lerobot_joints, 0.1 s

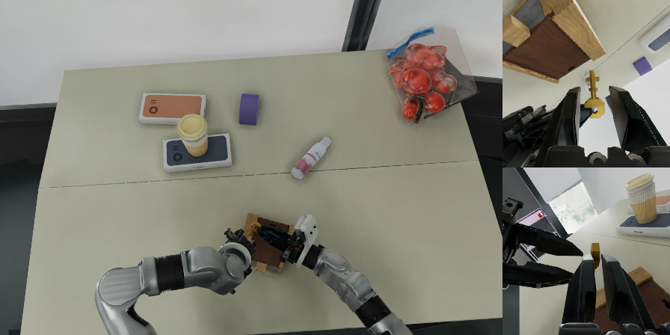R joints -35 -48 38 -3 81 10 23, 330 -8 151, 47 88 2, 79 -41 -46, 7. L joints -107 53 -87 -21 55 -43 -52, 313 30 145, 63 -18 -76, 62 70 35, 25. Camera 48 -8 1058, 43 3 -90, 3 -100 -2
{"right_j1.pos": -35.2, "right_j2.pos": -48.1, "right_j3.pos": 37.8, "right_j4.pos": -2.8, "right_j5.pos": 80.6, "right_j6.pos": 10.3, "right_j7.pos": 22.8, "right_grip.pos": 8, "left_j1.pos": -106.6, "left_j2.pos": 52.9, "left_j3.pos": -86.7, "left_j4.pos": -20.5, "left_j5.pos": 54.6, "left_j6.pos": -43.4, "left_j7.pos": -52.2, "left_grip.pos": 31}

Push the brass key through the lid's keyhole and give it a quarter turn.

{"right_j1.pos": -42.4, "right_j2.pos": -50.2, "right_j3.pos": 40.3, "right_j4.pos": 5.6, "right_j5.pos": 73.8, "right_j6.pos": 12.8, "right_j7.pos": 32.0, "right_grip.pos": 0, "left_j1.pos": -108.4, "left_j2.pos": 59.5, "left_j3.pos": -83.7, "left_j4.pos": -22.5, "left_j5.pos": 46.8, "left_j6.pos": -45.7, "left_j7.pos": -48.2, "left_grip.pos": 35}
